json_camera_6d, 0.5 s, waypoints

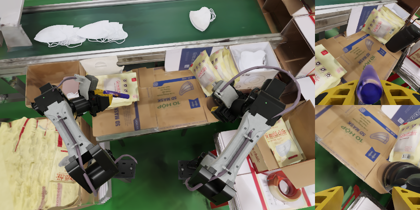R 224 -5 754, -36 -16 92, 65 -75 13, 52. L -183 -35 774, 74 -34 58, 67 42 -61, 20. Camera 967, 0 -41 -91
{"right": {"position": [0.224, -0.005, 0.754], "rotation": [-0.668, -0.645, -0.370, 0.651, -0.748, 0.128], "gripper": 0.052}, "left": {"position": [-0.183, -0.035, 0.774], "rotation": [0.038, -0.843, -0.537, 0.667, 0.422, -0.614], "gripper": 0.020}}

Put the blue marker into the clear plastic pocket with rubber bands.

{"right": {"position": [0.310, 0.022, 0.708], "rotation": [-0.291, -0.929, -0.228, 0.955, -0.269, -0.122], "gripper": 0.052}, "left": {"position": [-0.310, -0.027, 0.788], "rotation": [-0.038, -0.921, -0.387, 0.876, 0.156, -0.457], "gripper": 0.000}}
